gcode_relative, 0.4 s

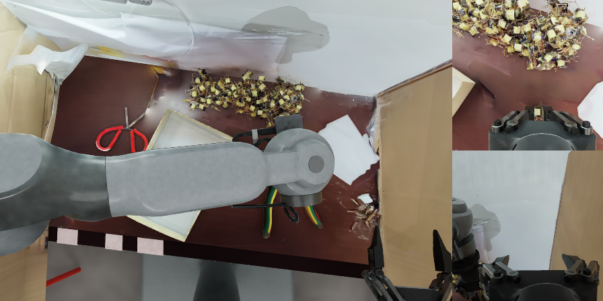R 233 -294 241, 98 -8 -18, -8 -100 -1, 89. L 382 -148 9, 19 -8 -98, 11 -99 10, 14. Camera 300 -12 717, 12 -2 -99, -1 -100 2

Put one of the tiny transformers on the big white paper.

T2 G91 G1 X-0.2 Y-0.2 Z1.8 A0.0 B-0.4 C0.5 S3.1
